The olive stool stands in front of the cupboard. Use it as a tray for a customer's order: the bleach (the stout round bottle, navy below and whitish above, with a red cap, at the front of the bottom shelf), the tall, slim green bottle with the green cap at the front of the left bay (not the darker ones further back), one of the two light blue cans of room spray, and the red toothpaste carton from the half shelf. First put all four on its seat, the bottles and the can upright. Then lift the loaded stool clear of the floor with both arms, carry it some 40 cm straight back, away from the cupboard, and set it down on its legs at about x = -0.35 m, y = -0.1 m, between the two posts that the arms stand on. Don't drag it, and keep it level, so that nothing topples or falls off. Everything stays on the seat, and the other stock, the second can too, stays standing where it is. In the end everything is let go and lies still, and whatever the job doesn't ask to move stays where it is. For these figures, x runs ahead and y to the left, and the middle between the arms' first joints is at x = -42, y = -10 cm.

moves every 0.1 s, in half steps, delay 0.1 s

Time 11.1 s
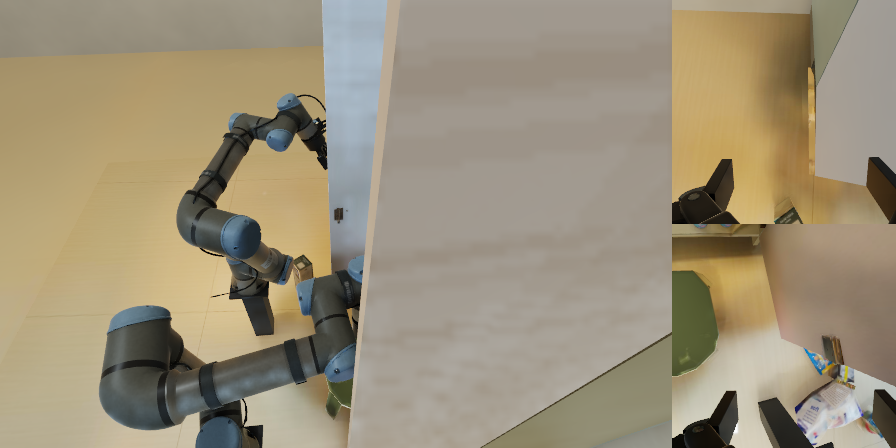C548 R524742335509593464498464407087 L498721519549587503512497401087

R436682552463496490500
R436642535471492489500
R447602523479494488500
R466562513487496493500
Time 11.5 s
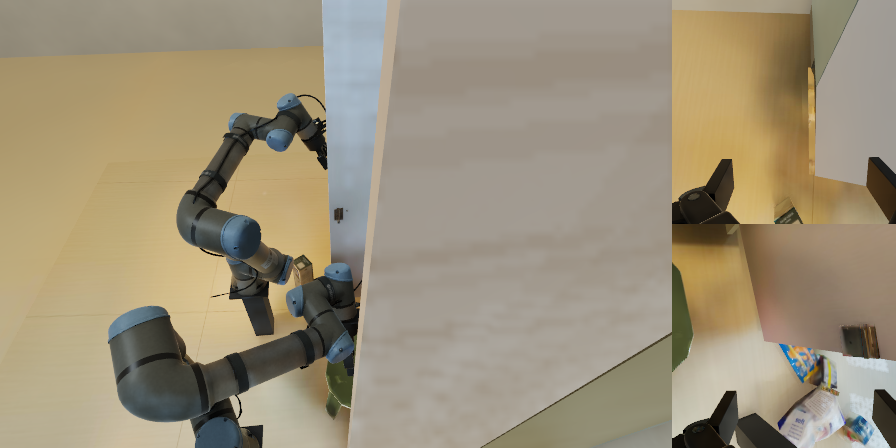C548 R513774344516582445498445417087 L498721519549587503512497401087

R485526504494498495500
R496506500
hold
hold
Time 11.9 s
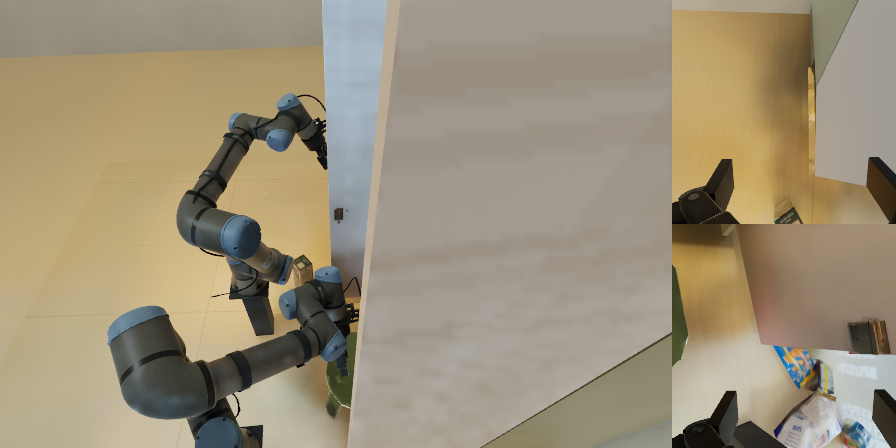C548 R510779345519579442497441419087 L498721519549587503512497401087

hold
R508498503500504500500
R529496513502510496500
R562490525507522489500
R597486534512534483500
R629486540514546477500
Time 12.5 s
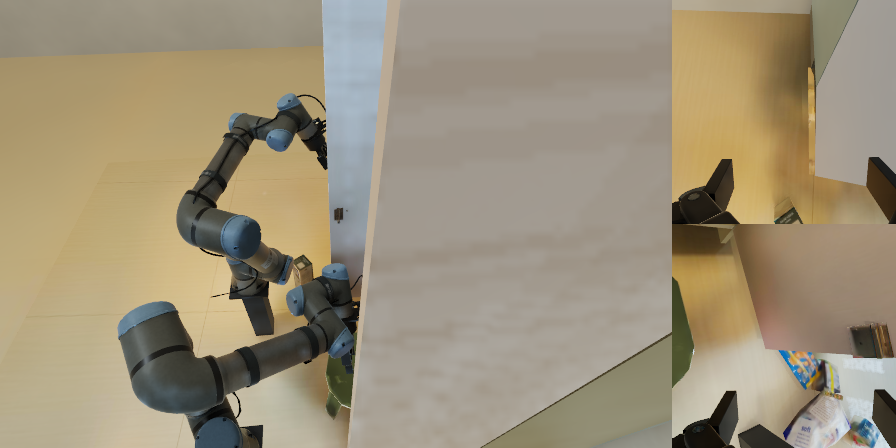C548 R517778348517580443488444418087 L498721519549587503512497401087

R653490540515554475500
R671496538517560472500
R688504530517566470500
R697516519518570468500
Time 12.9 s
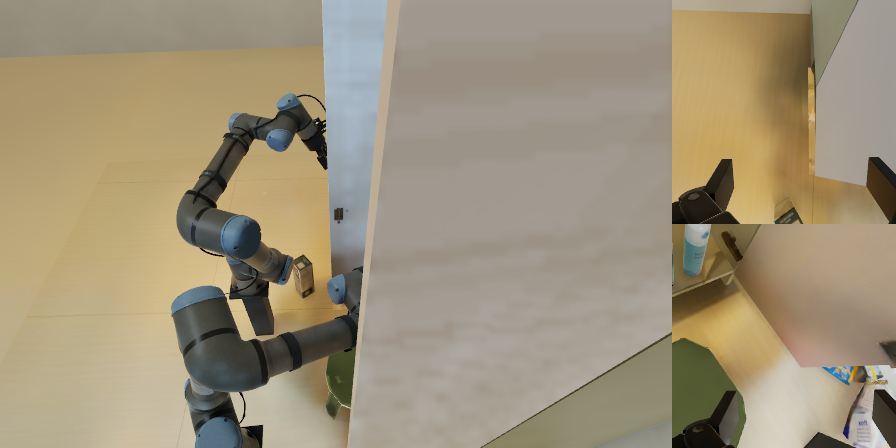C548 R545776355512583446452457424087 L498721519549587503512497401087

R700528507518572468500
R696536493518572468500
R687544482515570469500
R674550470513566471500
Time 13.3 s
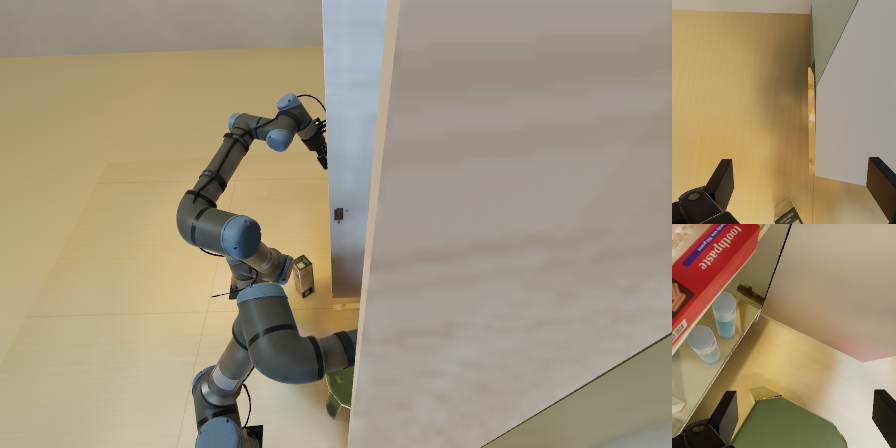C548 R581781356506587451416478450087 L498721519549587503512497401087

R653554464511560475500
R631552462510554479500
R605546463508546483500
R576538470507534487500
